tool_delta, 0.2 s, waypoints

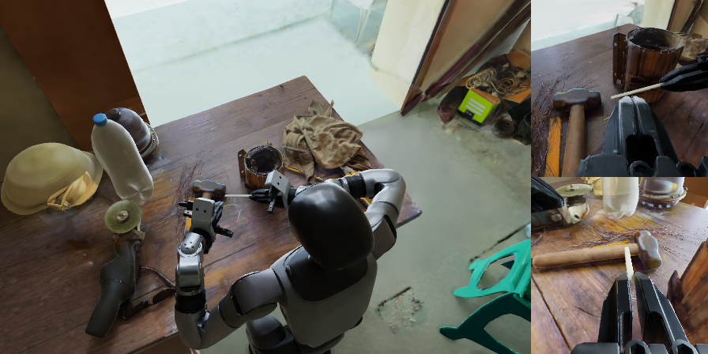R -35 853 540, -91 33 25, 26 1 96, 5. L -118 813 487, 31 28 91, 95 -2 -32, 0. Camera 973, 0 82 58, 100 0 0

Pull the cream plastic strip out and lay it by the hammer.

R496489504500502500495 L501494486499502501500
